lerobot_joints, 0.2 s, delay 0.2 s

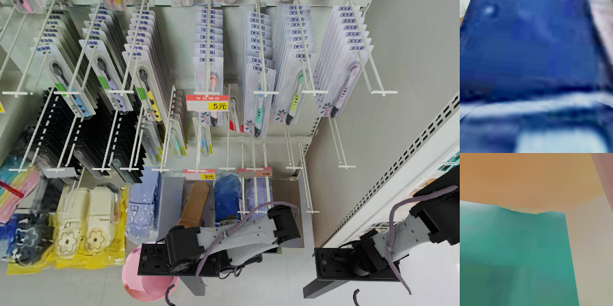R joints -65 91 95 -59 -48 -48, 272 -511 813, 85 -3 -53, -1 -100 3, 94. L joints -74 191 47 73 -51 -71, 174 102 207, 81 2 -59, 7 -99 7, 79. Camera -175 89 1372, 50 2 -87, 3 -100 -1
{"right_j1.pos": -64.8, "right_j2.pos": 90.7, "right_j3.pos": 95.3, "right_j4.pos": -58.9, "right_j5.pos": -48.3, "right_j6.pos": -48.2, "right_grip.pos": 100, "left_j1.pos": -74.0, "left_j2.pos": 191.2, "left_j3.pos": 46.7, "left_j4.pos": 73.3, "left_j5.pos": -51.1, "left_j6.pos": -71.3, "left_grip.pos": 84}

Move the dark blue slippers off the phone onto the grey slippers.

{"right_j1.pos": -64.8, "right_j2.pos": 90.7, "right_j3.pos": 95.3, "right_j4.pos": -58.9, "right_j5.pos": -48.3, "right_j6.pos": -48.2, "right_grip.pos": 100, "left_j1.pos": -65.1, "left_j2.pos": 195.2, "left_j3.pos": 49.5, "left_j4.pos": 78.7, "left_j5.pos": -47.6, "left_j6.pos": -59.4, "left_grip.pos": 42}
